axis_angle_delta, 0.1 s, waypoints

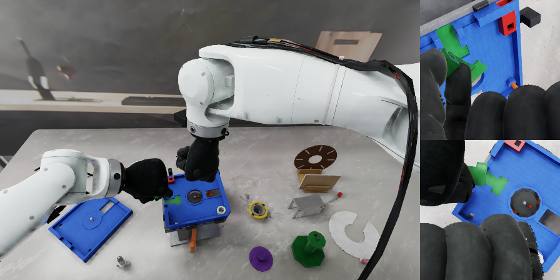R 469 31 278, 73 12 -67, 69 -13 72, 67, tips -23 -108 192, -6 -194 204, 2 -129 114, 45 -151 89, 21 -128 75. L 418 133 168, 0 1 -100, 62 -79 -1, 7, tips -13 153 198, -16 158 187, -16 130 115, -2 131 104, 11 127 97. Camera 86 -10 711, 72 0 -70, 1 -100 1

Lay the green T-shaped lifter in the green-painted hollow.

right position: 0.0 -0.1 0.0; rotation: -0.24 0.91 -0.33 0.4; gripper: 6.9; thumb: 0.1 0.0 0.0; index: 0.1 0.1 0.0
left position: 1.8 -1.1 -2.4; rotation: 0.01 0.02 -1.00 17.0; gripper: 0.0; thumb: 0.0 0.0 0.0; index: 0.0 0.0 0.0
